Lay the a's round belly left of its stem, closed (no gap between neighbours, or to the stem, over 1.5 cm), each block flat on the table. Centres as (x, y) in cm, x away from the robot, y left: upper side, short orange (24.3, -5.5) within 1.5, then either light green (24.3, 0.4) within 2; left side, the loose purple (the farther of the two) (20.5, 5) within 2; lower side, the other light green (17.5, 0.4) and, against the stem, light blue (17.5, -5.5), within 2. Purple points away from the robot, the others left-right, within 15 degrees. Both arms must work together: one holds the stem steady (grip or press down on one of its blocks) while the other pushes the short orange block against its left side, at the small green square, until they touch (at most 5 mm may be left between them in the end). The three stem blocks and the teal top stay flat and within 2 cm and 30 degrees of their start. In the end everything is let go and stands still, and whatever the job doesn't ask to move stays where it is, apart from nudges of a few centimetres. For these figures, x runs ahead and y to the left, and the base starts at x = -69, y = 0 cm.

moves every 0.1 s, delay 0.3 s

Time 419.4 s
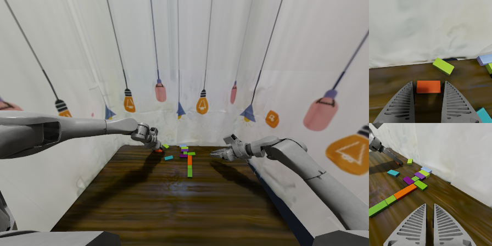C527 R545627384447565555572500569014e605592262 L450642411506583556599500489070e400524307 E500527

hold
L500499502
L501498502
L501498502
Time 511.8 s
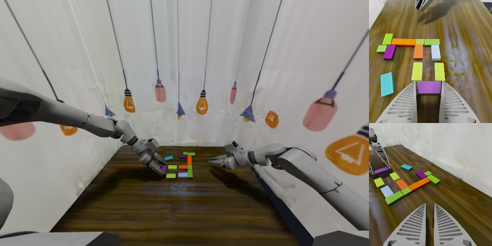C527 R541630373443564551566500575015e610589253 L469638363557582500500500400056e404505307 E500527

L501506502
L501506502
L500504502
L502503503
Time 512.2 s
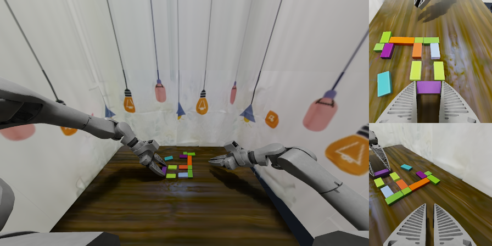C527 R541630373443564551566500575015e610589253 L469640362557582499500499400056e404507308 E500527

L504502503
L505502502
L504502502
L504501502
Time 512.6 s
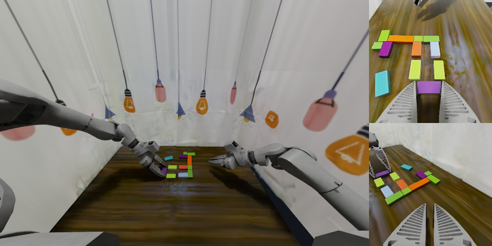C527 R541630373443564551566500575015e610589253 L470642362557582499499500400056e405508308 E500527

L505500502
L505500502
L503500502
L503500502
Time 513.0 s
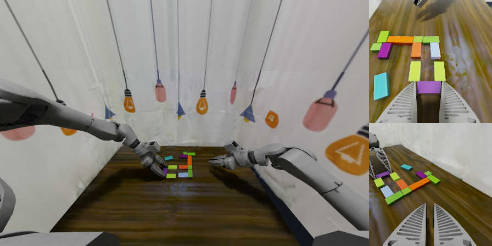C527 R541630373443564551566500575015e610589253 L471642362557582499499500400056e405508309 E500527

L505501502
L506501502
L503501502
L501500502
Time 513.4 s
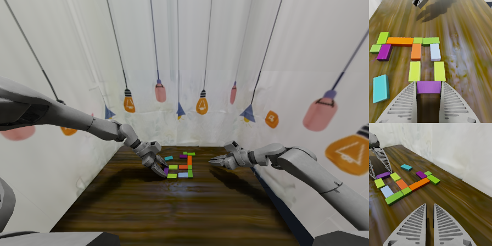C527 R541630373443564551566500575015e610589253 L472642362557582499499500400056e406508309 E500527

L500500502
L500500502
L500500502
L500500502
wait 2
L500500501500500500514
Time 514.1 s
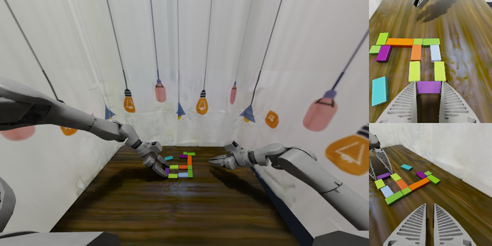C527 R541630373443564551566500575015e610589253 L473642363557582499499500400056e406508310 E500527

L500500501500500500509
L500500500500500500506
hold
hold
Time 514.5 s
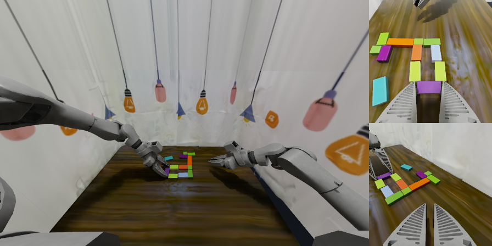C527 R541630373443564551566500575015e610589253 L474642363557582500500500400065e406508310 E500527

hold
L500494500
L500488500
L499484500
L498489500
L496490500
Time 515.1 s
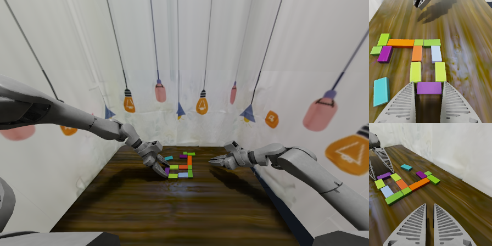C527 R541630373443564551566500575015e610589253 L474640363557582500499500400065e406507309 E500527

L493489498
L491487499
L490487500
L490487500
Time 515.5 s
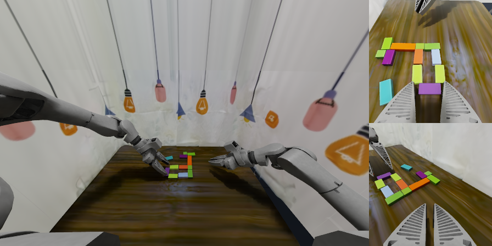C527 R541630373443564551566500575015e610589253 L473636363557582500499500400065e405504308 E500527

L490487499
L490487499
L493493500
L497498500
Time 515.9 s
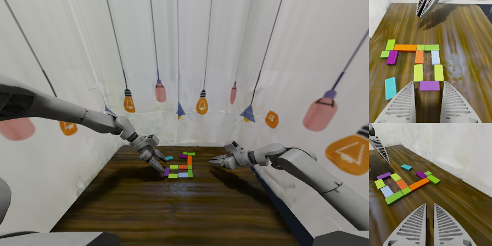C527 R541630373443564551566500575015e610589253 L470630363558582500500500400065e403501305 E500527

L498501499
L498501499e496503498
L498501499e496503498
L498502497
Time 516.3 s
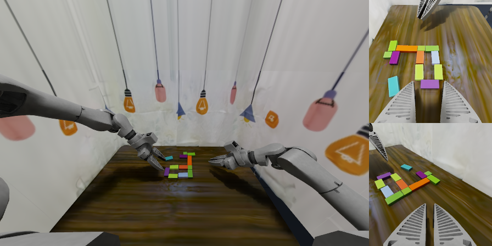C527 R541630373443564551566500575015e610589253 L469628363558582500500500400065e402500303 E500527

L499501498
hold
hold
hold
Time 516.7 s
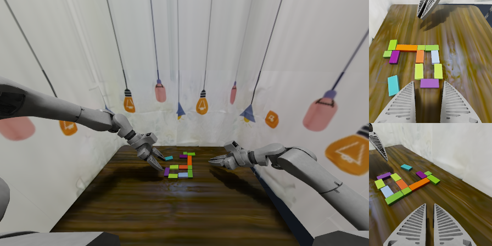C527 R541630373443564551566500575015e610589253 L468629363557582500500500400065e401501303 E500527

hold
hold
hold
hold
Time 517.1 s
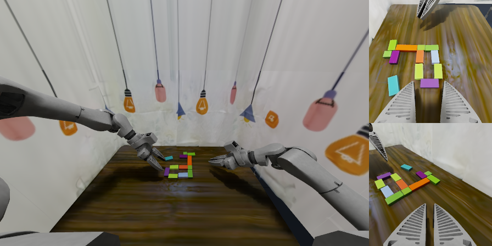C527 R541630373443564551566500575015e610589253 L468628363557582500500500400065e401501303 E500527

hold
hold
hold
hold
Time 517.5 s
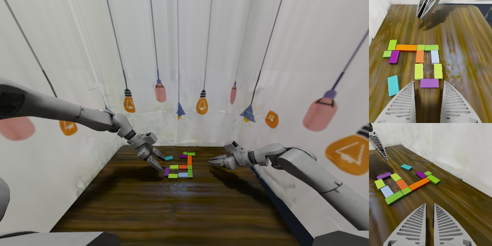C527 R541630373443564551566500575015e610589253 L468629363557582500500500400065e401501303 E500527

hold
hold
hold
hold
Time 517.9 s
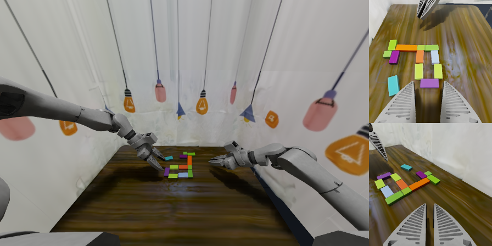C527 R541630373443564551566500575015e610589253 L468629363557582500500500400065e401501303 E500527

hold
hold
hold
hold
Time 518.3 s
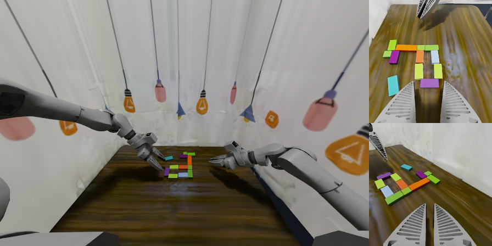C527 R541630373443564551566500575015e610589253 L468628363557582500500500400065e401501303 E500527

done
